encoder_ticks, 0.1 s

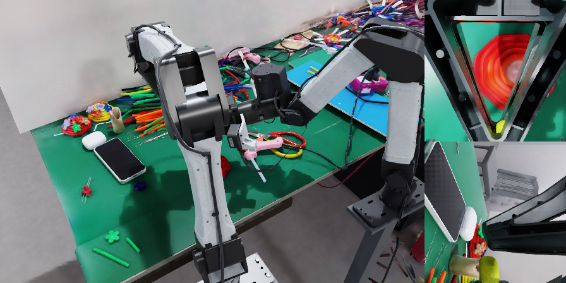R joints 33 103 42 44 -35 -99, 326 101 129, 33 92 -23, 9 21 97, 7. L joints -7 112 99 -84 26 104, 333 118 137, -16 -43 -89, -94 33 1, 55. Camera -327 428 756, 64 -35 -68, -48 -88 -1
2427,3217,2530,2552,1645,923,7,1974,3325,3171,1094,2347,3235,55

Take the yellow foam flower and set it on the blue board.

2398,3166,2487,2541,1618,912,1,1994,3344,3201,1073,2341,3254,55
